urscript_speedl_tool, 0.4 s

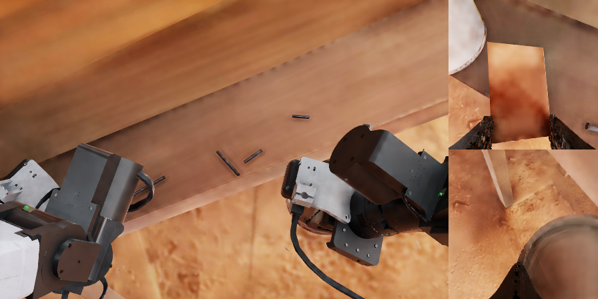R -61 789 325, -67 71 21, 28 -1 96, 1. L -354 706 309, -49 74 46, 70 2 71, 44. Camera 710, -19 86 48, 98 22 0

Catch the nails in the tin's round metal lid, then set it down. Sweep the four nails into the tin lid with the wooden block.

speedl(in_tool([0.046, -0.010, 0.031, 0.01, -0.01, 0.00]), a=5) # right
rq_move(255) # right
speedl(in_tool([-0.010, 0.000, -0.001, -0.15, -0.01, 0.14]), a=5) # left
rq_move(153) # left
